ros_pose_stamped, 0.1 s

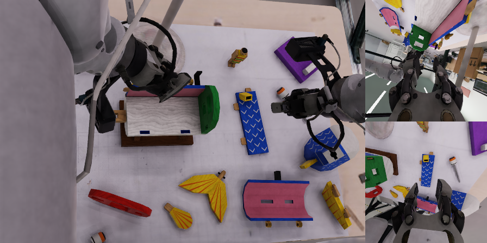R 385 -239 116, 24 23 -94, 22 -96 -18, 47. L 407 11 194, 1 -73 -68, 90 31 -32, 28. Camera 147 199 852, 26 -28 -92, -8 -96 27
right_pose: {position: {x: 0.3852, y: -0.2388, z: 0.1158}, orientation: {x: -0.981, y: -0.100, z: -0.131, w: 0.103}}
right_gripper: {position: 0.0472}
left_pose: {position: {x: 0.4073, y: 0.0114, z: 0.1941}, orientation: {x: 0.481, y: 0.780, z: -0.337, w: 0.214}}
left_gripper: {position: 0.0278}

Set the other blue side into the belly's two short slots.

right_pose: {position: {x: 0.4086, y: -0.2301, z: 0.0943}, orientation: {x: -0.981, y: -0.099, z: -0.129, w: 0.101}}
left_pose: {position: {x: 0.4057, y: 0.0107, z: 0.2034}, orientation: {x: 0.436, y: 0.792, z: -0.368, w: 0.217}}
left_gripper: {position: 0.0285}
